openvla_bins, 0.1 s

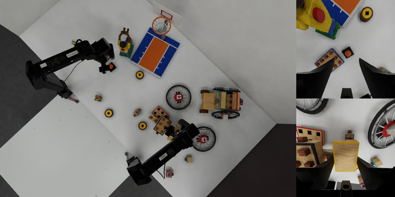R 158 214 1132, -1 12 99, 81 58 -6, 63. L -234 -214 1151, 23 6 97, 15 98 -10, 69. Camera 1233, 0 -11 -99

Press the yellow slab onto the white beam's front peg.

128 128 128 128 128 128 63 128 128 128 128 128 128 198
